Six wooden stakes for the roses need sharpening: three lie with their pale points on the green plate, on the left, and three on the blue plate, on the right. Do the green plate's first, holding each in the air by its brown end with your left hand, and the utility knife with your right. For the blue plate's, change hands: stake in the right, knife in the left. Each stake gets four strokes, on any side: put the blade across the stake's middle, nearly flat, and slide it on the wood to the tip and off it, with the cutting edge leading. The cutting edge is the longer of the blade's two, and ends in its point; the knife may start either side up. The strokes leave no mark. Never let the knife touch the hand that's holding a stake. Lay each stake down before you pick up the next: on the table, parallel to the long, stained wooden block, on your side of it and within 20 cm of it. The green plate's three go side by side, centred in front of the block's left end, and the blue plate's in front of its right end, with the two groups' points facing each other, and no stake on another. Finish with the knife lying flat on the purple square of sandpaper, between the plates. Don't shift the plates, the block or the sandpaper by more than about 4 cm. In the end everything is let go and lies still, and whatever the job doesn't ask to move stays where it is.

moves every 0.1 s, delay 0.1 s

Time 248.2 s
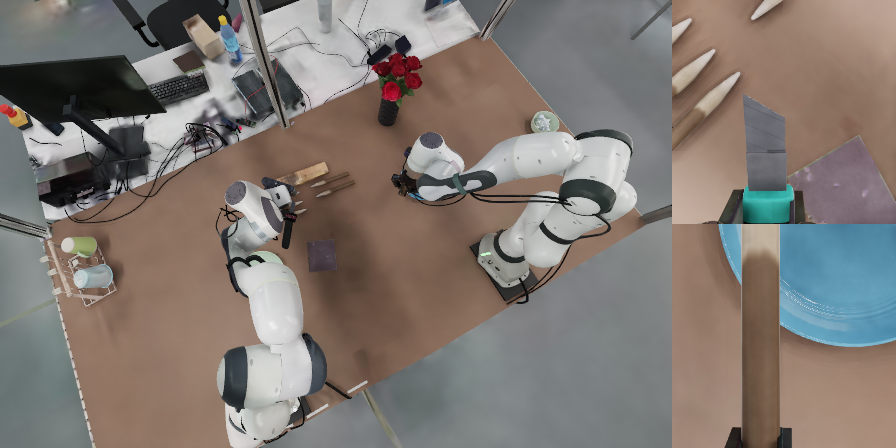C573 R570808379495600492594502467018e654670334 L460782344529595511590477462026e470678227

R458496499506472497490
R456503500507474502490
R454509501507477506490
R454511499506479512490
R453512495505481516490
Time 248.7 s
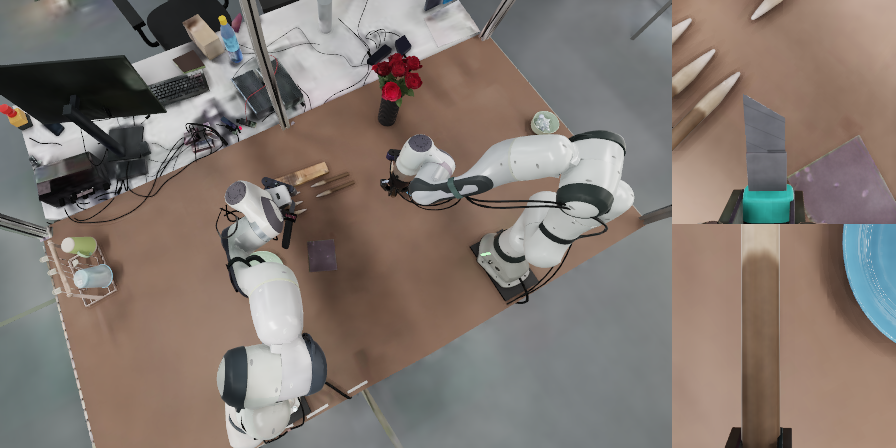C573 R559804377492600495600508496018e651671333 L460782344529595511590477462026e470678227

R454511490503481518490
R458510486502482518490
R462509482501482518490
R465508482501482517490
R468508481500482517490
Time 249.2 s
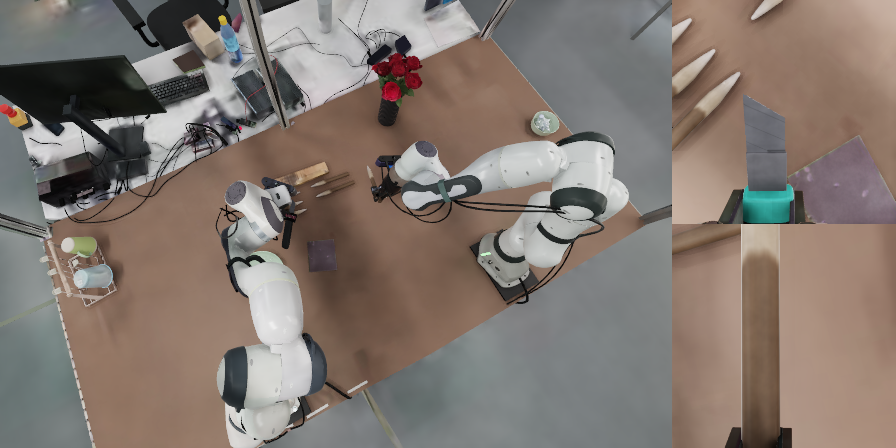C573 R544804370469594490592533521018e647672333 L460782344529595511590477462026e470678227

R469508480499483517490
R470507478497483517490
R468506478496483516490
R467505475494482516490
R467504473492482516490
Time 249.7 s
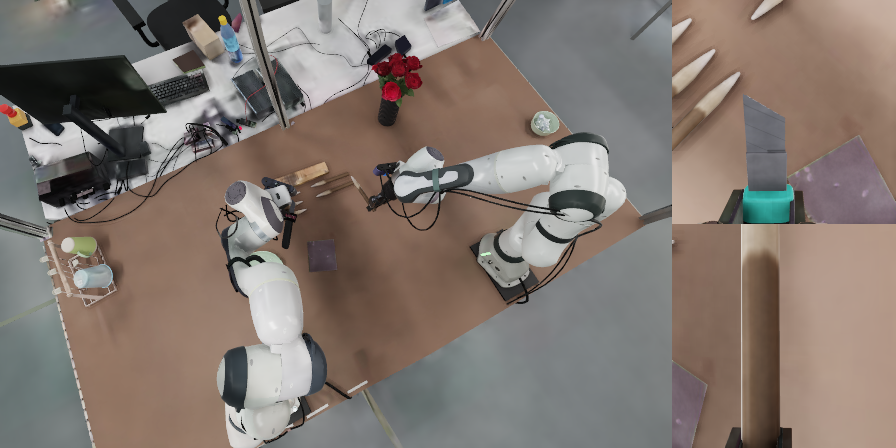C573 R536803359451584477574554539018e645673333 L460782344529595511590477462026e470678227

R467503472490482515490
R468504472489482514490
R467503473488481514490
R467502473488481514490
R467501476487482513490
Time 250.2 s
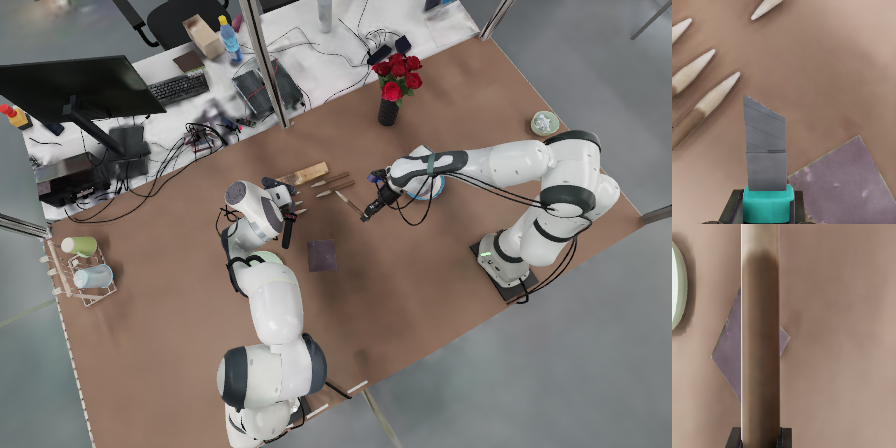C573 R529799347443568454549573547018e642675336 L460782344529595511590477462026e470678227

R467500478486482512490
R468498484485482511490
R469497488485481510490
R473499495485480509490
R477501500485479507490
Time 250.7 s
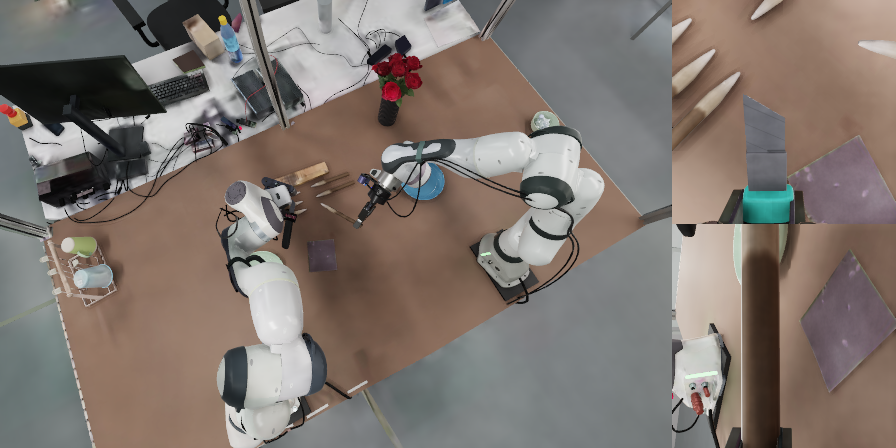C573 R521792338446547431523588542018e634679343 L460782344529595511590477462026e470678227

R480502504488483504490
R481504506491487502490
R486509504495491499490
R491513501498494498490
R496516499499496496490
